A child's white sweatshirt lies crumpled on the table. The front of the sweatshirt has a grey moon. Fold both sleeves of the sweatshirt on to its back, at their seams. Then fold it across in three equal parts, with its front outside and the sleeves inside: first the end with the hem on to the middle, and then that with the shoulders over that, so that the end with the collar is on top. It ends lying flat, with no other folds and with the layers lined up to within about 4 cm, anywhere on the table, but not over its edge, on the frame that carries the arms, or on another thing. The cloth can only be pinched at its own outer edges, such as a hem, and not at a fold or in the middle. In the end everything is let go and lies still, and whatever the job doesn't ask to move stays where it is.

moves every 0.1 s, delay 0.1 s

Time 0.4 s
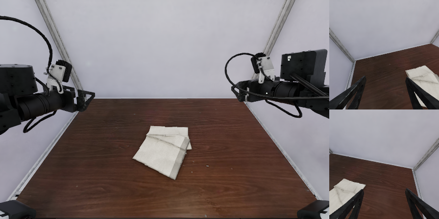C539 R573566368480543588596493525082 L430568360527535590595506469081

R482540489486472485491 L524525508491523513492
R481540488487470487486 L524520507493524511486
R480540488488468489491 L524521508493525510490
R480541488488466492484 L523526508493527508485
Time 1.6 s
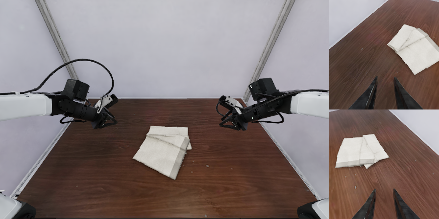C539 R562607362440573534546497589033 L446610367559571539554501416032

R490505492500487507500 L508496502501511495500
R493496494501492506500 L505488501502507495500
R494494496501494505500 L504485503503505496500
R495495497500496504500 L503486503502504496500
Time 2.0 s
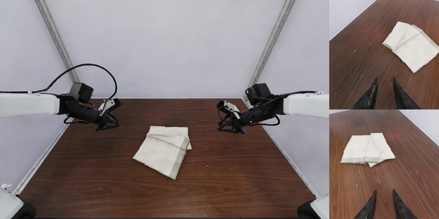C539 R560611360434571526537500593031 L448613366563570532547498412030

R496495497500497504500 L502487503502503497500
R497496498500498503500 L502490503502502497500
R498497498 L501495501
R499498499
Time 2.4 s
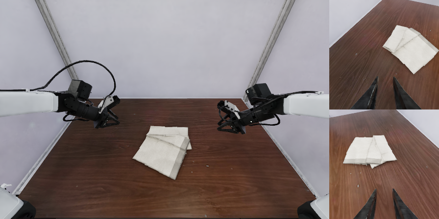C539 R559610360432569525534500594031 L448610368566568532544499410030

hold
hold
hold
hold
